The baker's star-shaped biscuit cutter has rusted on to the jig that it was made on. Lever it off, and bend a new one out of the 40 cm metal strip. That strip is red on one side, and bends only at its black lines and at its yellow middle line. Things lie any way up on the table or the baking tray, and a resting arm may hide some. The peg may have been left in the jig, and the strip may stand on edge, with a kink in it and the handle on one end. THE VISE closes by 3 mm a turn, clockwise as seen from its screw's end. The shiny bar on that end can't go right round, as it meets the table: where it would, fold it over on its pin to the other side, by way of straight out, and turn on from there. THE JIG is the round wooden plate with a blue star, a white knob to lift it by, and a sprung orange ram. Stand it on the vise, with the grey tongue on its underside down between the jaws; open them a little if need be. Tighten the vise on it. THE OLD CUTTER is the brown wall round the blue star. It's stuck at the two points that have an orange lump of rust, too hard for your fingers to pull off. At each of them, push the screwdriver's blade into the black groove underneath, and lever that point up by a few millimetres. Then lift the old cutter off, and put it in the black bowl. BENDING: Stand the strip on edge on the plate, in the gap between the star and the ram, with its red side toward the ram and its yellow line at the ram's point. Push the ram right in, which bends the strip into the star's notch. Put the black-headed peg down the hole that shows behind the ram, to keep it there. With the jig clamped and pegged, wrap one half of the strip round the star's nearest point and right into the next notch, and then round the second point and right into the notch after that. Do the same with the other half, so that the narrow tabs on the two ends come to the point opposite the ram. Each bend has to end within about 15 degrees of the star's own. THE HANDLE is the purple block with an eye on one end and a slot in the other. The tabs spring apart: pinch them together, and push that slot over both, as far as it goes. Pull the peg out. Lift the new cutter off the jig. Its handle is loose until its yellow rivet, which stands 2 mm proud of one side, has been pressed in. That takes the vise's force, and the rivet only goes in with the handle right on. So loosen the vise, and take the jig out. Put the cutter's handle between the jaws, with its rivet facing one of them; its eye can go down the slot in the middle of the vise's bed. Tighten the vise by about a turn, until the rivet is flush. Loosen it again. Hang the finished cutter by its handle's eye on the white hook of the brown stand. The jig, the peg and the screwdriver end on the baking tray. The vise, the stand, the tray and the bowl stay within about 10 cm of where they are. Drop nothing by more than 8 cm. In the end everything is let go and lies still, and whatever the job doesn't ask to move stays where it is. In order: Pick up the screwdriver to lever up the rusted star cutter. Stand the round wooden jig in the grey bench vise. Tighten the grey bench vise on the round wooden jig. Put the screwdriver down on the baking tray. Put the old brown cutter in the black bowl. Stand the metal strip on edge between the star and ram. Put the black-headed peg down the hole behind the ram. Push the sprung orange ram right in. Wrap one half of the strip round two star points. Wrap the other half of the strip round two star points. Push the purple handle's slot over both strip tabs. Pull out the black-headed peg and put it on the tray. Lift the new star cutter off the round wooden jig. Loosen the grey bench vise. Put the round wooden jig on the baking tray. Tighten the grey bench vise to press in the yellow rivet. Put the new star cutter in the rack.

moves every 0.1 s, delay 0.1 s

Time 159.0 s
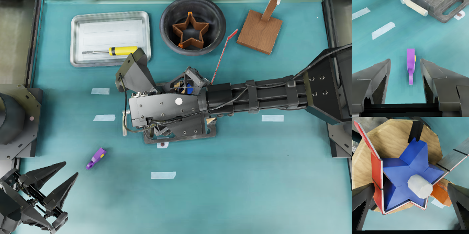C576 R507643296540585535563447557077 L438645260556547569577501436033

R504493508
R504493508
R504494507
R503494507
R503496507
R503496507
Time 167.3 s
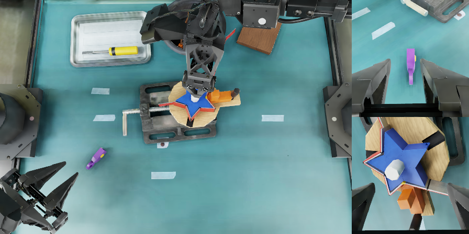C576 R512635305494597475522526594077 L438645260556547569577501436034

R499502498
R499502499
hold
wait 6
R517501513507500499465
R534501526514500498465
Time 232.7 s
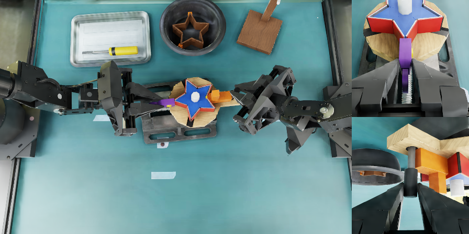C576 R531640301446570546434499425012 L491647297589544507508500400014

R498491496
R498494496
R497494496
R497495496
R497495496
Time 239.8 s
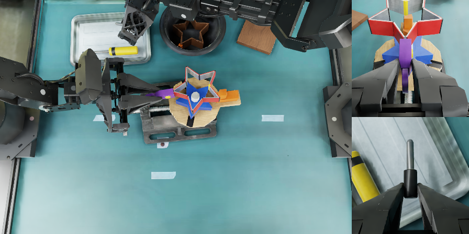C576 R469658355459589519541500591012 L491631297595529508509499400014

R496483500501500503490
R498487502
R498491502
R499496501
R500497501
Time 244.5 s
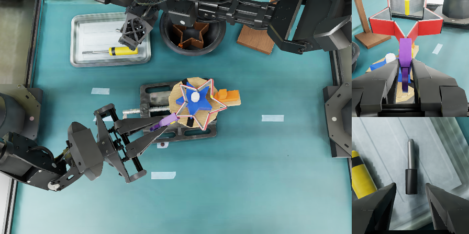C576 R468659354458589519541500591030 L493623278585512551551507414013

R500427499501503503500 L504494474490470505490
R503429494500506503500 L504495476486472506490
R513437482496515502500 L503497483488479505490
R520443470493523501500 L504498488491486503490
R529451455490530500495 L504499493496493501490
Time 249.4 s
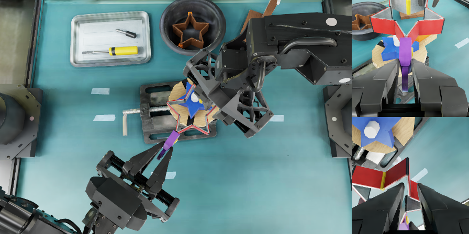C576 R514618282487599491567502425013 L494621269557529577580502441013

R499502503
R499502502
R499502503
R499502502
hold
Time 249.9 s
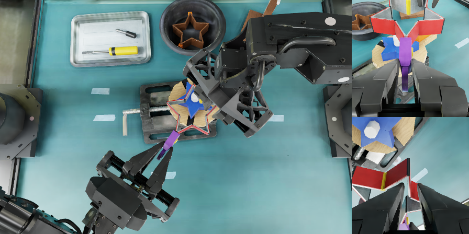C576 R514618283486599491567502426013 L494621269557529577580502441013

hold
hold
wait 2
R501500500499500500488
R500499500500500500488
hold
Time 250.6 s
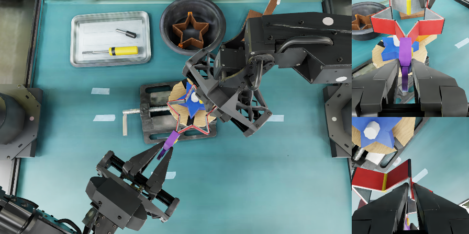C576 R514618283487599490567502426003 L494621269557529577580502441013

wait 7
L500500500500500500514
L499500500500500500505
hold
hold
hold
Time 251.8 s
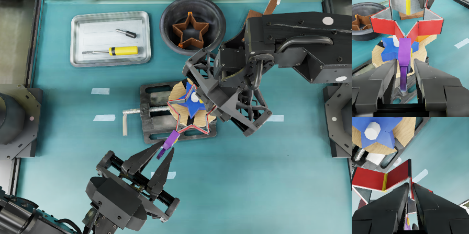C576 R514618283487599491567502426003 L494621268557528577580501440018

hold
hold
L500500500500500500518
L500500500500500500518
L500500500500500500510
hold
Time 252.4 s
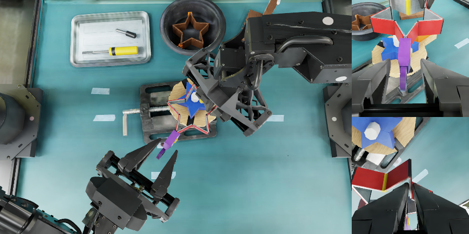C576 R514618283487599491567502425003 L494621268557528577580501440034

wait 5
L494497492
L489494485
L486493478
L486490477
L487490482498508498500
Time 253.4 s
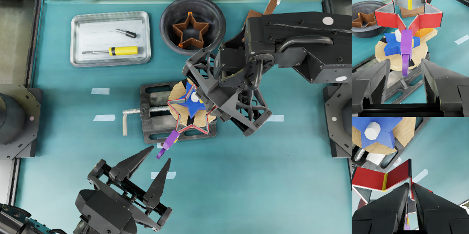C576 R514618283487599491567502425003 L490620264556528578580502441035

L489493487497516497500
R509500500 L490496498494531493500
R518499500 L492501506491541491500
R530498497500498500498 L492505510487543494500
R535497494500496500498 L491508513484540498500
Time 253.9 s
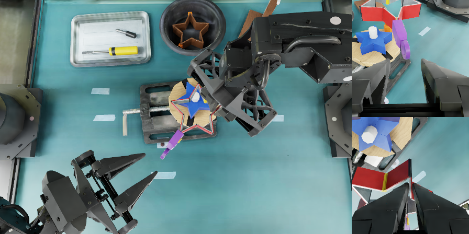C576 R517618283487599491567502425003 L486619260584528547551489415035

R540497486499491500498 L490510516483533503500
R543498477499486499498 L489512515484528507500
R544497471500483499498 L488514514487523512500
R544497470500483499498 L488515513490520516500
R545498471500483499498 L487515514493517520500
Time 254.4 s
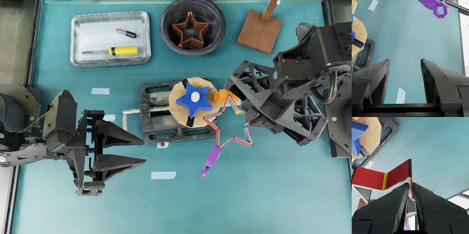C576 R533615275488599488577502437003 L483622266592540496511465407035

R545499471500482499498 L488515514496515521500
R531502481500488498498 L493508510498508516500
R527503484500490498498 L495505510503506519500
R528503485500489498498 L494505512509508525500
R526503485500490498498 L492508519518508532500
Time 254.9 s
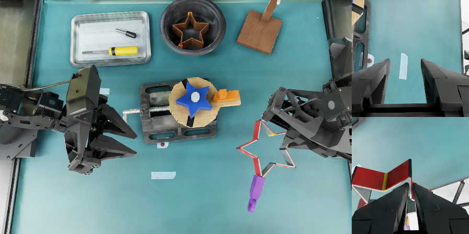C576 R547613265489598486588503453003 L478627269574564477505461408035

R520504488500492498498 L491511524522506535500
R512506494500496498498 L491511522528503536500
R507506497501497498498 L491510520532501537500
R504506498501498498498 L490509518541497535500
R504506498 L490507519548495533500
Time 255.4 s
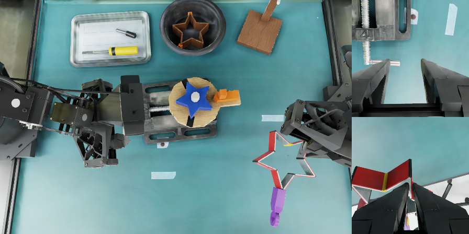C576 R553612262490598485591502459003 L473632278529595507510504401035

R503507499 L492504517551493527505
R504506499 L494501516552492521505
R503505499 L496499512541494514500
R501504500 L498498508529496509500
R501503500 L500498505515497504500
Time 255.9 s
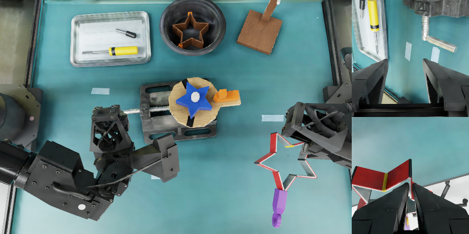C576 R554613261492598485592502460003 L469634284496572570505570428039

L500498504507497501500
L501499502502498500500
L501499501
hold
hold
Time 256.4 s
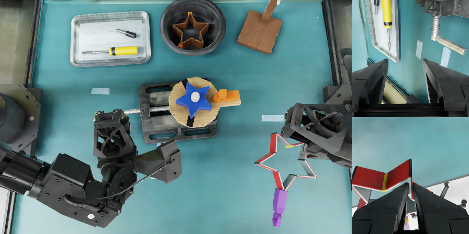C576 R554614261493599485592501461003 L469634285494566575504576435039

hold
hold
hold
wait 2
L497521495
L495542491
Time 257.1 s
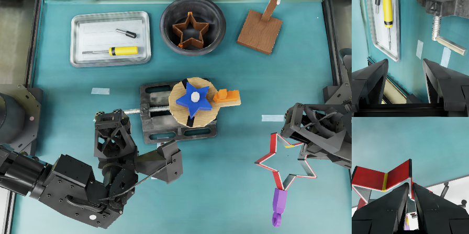C576 R554614261493599485592501461003 L469634285493565576505576435039

L492556489501500501500
L490560487
L491552495
L491542505
L492523511
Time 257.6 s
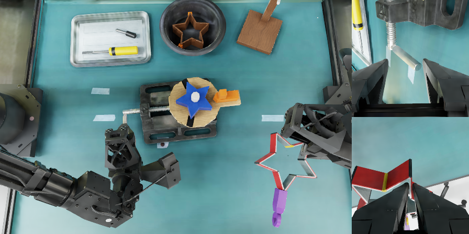C576 R554614261493599485592501461003 L468656282493565576507576436039

L493508514
L494496515
L494490514
L496480511498500500475
L496471508497501500475
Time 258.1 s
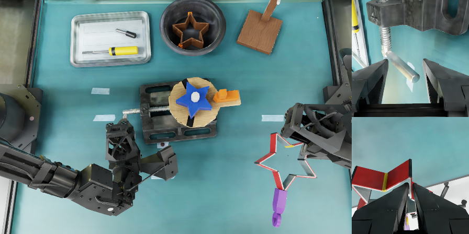C576 R554614261493599485592501461003 L466659286493564576505577436035

L496472512486500498478
L495478515475499497490
L496486514471498496495
L496490513472498496500
L496493510480499496500
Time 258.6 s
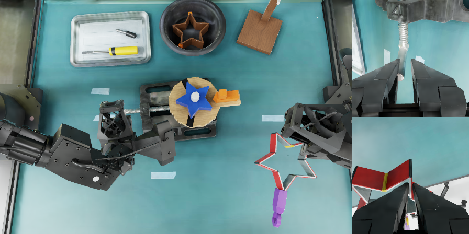C576 R554614261493599485592501461003 L466651289494583555506555417012

L497494508486499497500
L497496505493499498505
L497496504496499499500
L497498503
L497497503
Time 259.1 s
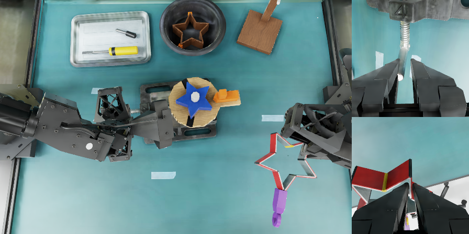C576 R554614261493599485592501461003 L466650291496591541508541409012

L497497503
L497497503
L497498503
L499498502
L499498501
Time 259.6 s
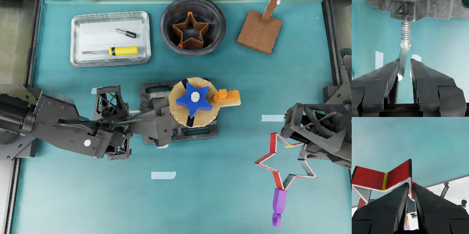C576 R554614261493599485592501461003 L466650291496592540509540409011

L499497506488500498500
L499496510476500497500
L499497512468499495500
L500497513466498494500
L501499513465497494500
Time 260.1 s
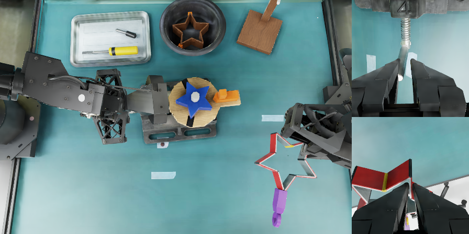C576 R554614261493599485592501461003 L465649294498599512507512401011

L501500513465496495500
L502502513465496495500
L503504512464496495500
L505506510464496496500
L506507509464497496500
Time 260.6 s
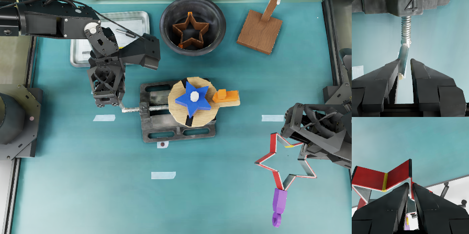C576 R554614261493599485592501461003 L464649300503592461507461408011

L506511514477497498514
L505515519491498499514
L505518522511499501522
L504520523525499502514
L504518517530499503509
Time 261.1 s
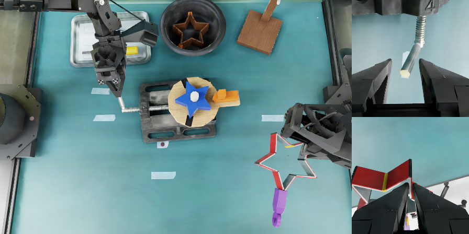C576 R554614261493599485592501461003 L463653307505585447509447416034

L503515510529501502500
L503512503520502502500
L502510499514502501500
L502508497507501501500
L503506496
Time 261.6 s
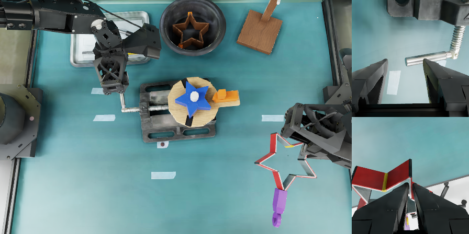C576 R554614261493599485592501461003 L464657312503598479511478403040

L502506496
L502505496
L502505496
L502506495
L502505496
L501505496
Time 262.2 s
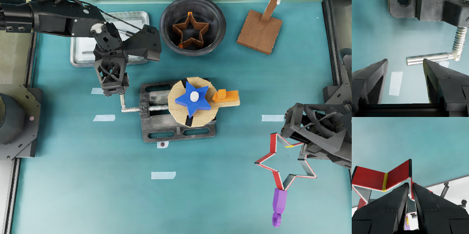C576 R554614261493599485592501461003 L464657312503598481510481402040

L501504496
L500503496
L501502497
L500501498
hold
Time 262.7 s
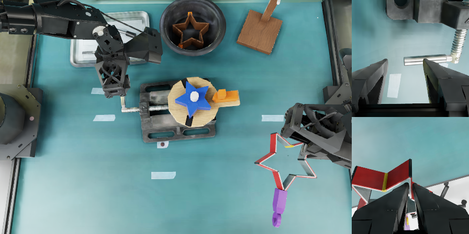C576 R554614261493599485592501461003 L464658312502598480510480402040

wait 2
L500499500
L500498500
L500497500
L501495501
L501483504
L501470508
L503452509
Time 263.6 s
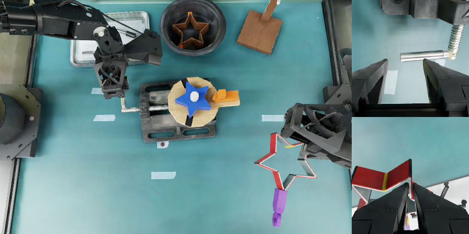C576 R554614261493599485592501461003 L463657310499598479510479403040

L505440510502499496500
L506434509502500496500
L506433508502500496500
L514444505503509495500
L522457501504517495500
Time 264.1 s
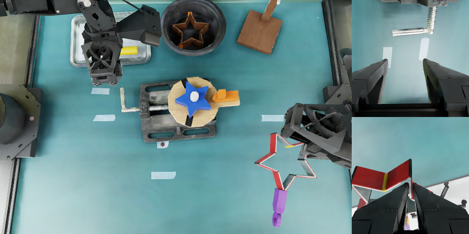C576 R554614261493599485592501461003 L464636311499598478507478403040

L535474497505530494500
L543489492505539494500
L549497491506543494500
L550499491506543494500
L550499491506544494500
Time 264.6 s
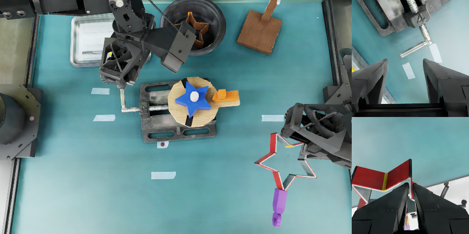C576 R554614261493599485592501461003 L479631307496599485456484412040

L550498491506543494500
L551497491506543493500
L551496491506544493500
L547495492505539493500
L543494494505535494500
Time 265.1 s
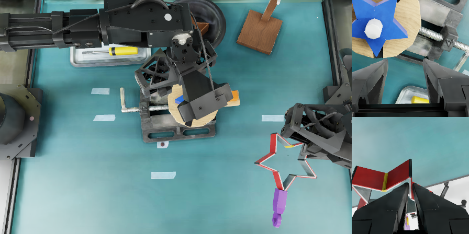C576 R554614261493599485592501461003 L500634300495600495408493462040

L532492497504524495500
L522491499503516495500
L513488502502508496500
L508487504501503496500
L505487505501500496500
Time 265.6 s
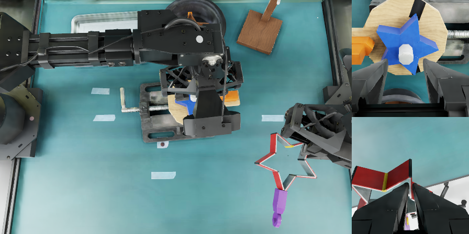C576 R554614261493599485592501461003 L510636297496600500400496492040

L504487505500500496500
L503487504500500497500
L503487504500500497500
L503488504500500497500
L501492504
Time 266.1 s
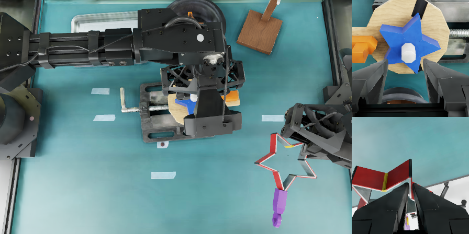C576 R554614261493599485592501461003 L510635297498600500400498492040

L501493503
L500494502
L500494501
L500495501
L500496501
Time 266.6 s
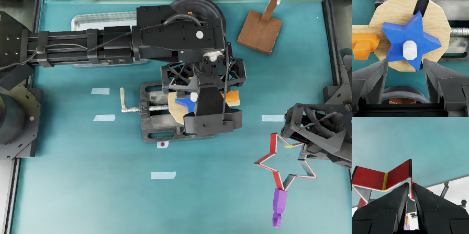C576 R554614261493599485592501461003 L511634297499600500400499493040

L500498501
hold
hold
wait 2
L497512501
L495524502
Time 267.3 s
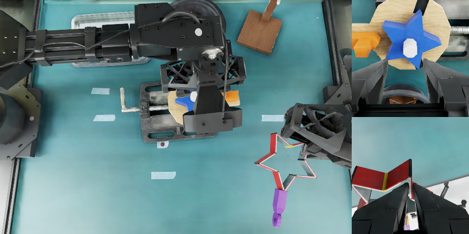C576 R554614261493599485592501461003 L511634298500600500400500493040

L495529502
L496527501
L496521501
L497516500
L497512500
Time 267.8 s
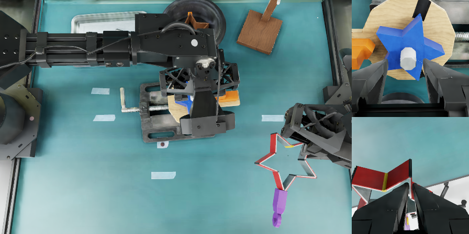C576 R554614261493599485592501461003 L510641298501600500400501492040

L497508500
L497507501
L497507500
L496508500
L497507500
L499505501
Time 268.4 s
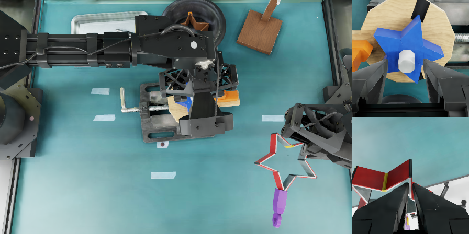C576 R554614261493599485592501461003 L509643298500600500400500493040

L500503500
L499503500
L500503500
L500503500
L500503500
L500502500
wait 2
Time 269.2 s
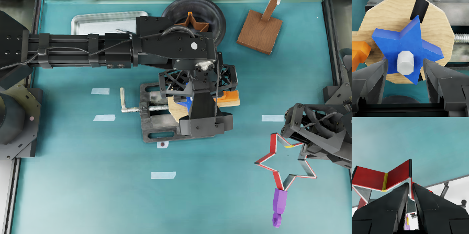C576 R554614261493599485592501461003 L509643298499600500400499492040

hold
L500500500500501500460
L500500500500501500460
L500500500500500500475
L499500500500500500482
L500500500500500500482
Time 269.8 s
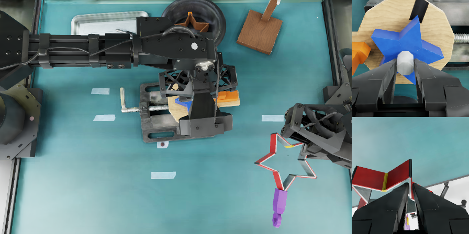C576 R554614261493599485592501461003 L509644298499600499400499493018

L500500500500500500482
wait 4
L500497499
L500495498
L500492498
L500489498
L500489498
L500500500
L500500500
hold
hold
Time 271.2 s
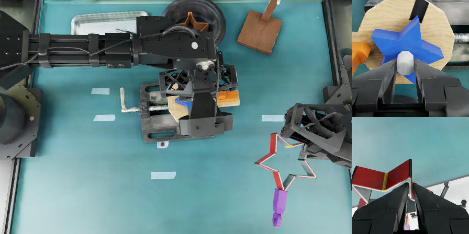C576 R554614261493599485592501461003 L509643298499600499400499493018

L500498499
L500495499
L500492499
L500492499
L500490499
L500487499
L500487500
L500485499
L500484499
L500485499
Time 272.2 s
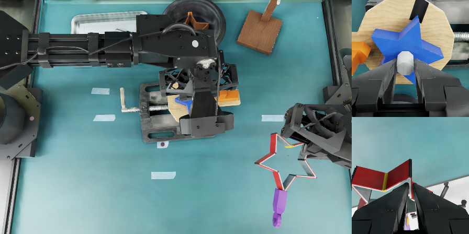C576 R554614261493599485592501461003 L509642298499600499400499493018

L500484499
L500483499
L500484499
L500486499
L500487499
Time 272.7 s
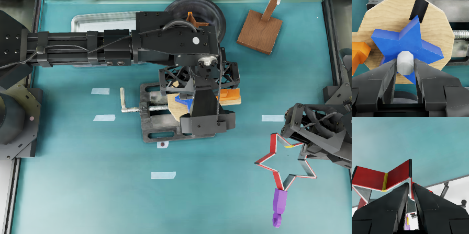C576 R554614261493599485592501461003 L509640298498600499400498493018

L500487500
L500488500
L500488500
L500490499
L500491499
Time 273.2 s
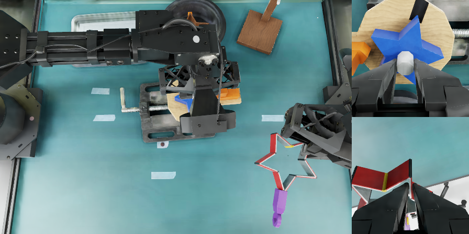C576 R554614261493599485592501461003 L509638298497600499400497493018

L502494500
L503496501
L502498500
L502499500
L501499500
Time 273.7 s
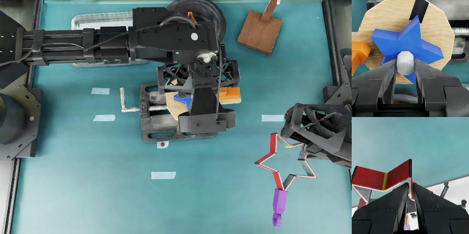C576 R554614261493599485592501461003 L509637298498600499400498493018

hold
hold
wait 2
L498492501
L496483503
L483487513500497501490
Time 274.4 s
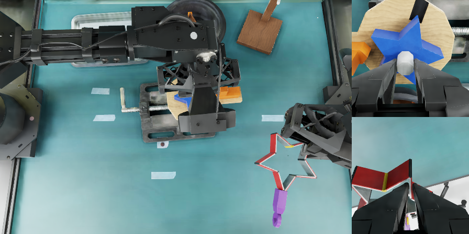C576 R554614261493599485592501461003 L509635298499600499400499493018

L469494523500494500490
L458504532500492501490
L455509536500492502490
L454511534500492502490
L453512532500493502490
